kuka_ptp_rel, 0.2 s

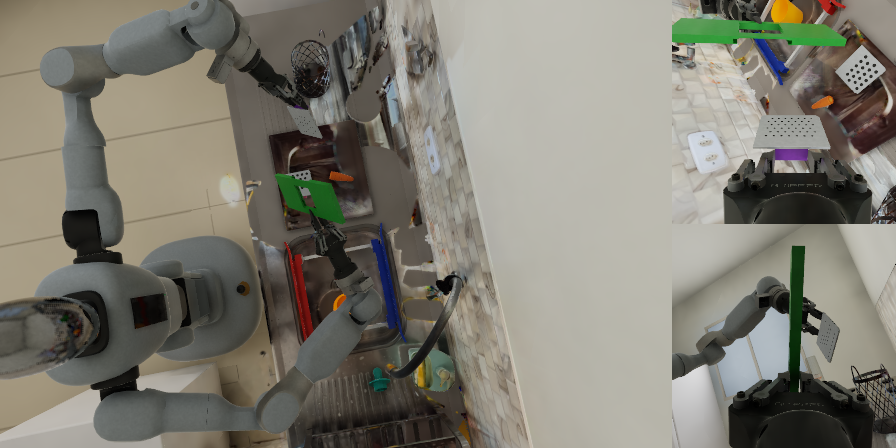R joints 8 77 -63 50 101 -1 -76, 520 168 267, -28 92 26, 87 36 -34, 12. L joints 86 14 -66 -80 -25 -37 72, 538 427 341, 51 -44 -74, -56 48 -68, 40. Camera 537 16 1456, 3 9 -100, 98 -19 1

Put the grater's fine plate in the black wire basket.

R: GRIP(0.0)
L: PTP_REL {A1 1.84, A2 3.17, A3 0.55, A4 2.93, A5 2.61, A6 -0.19, A7 -0.69}
L: GRIP(0.0)
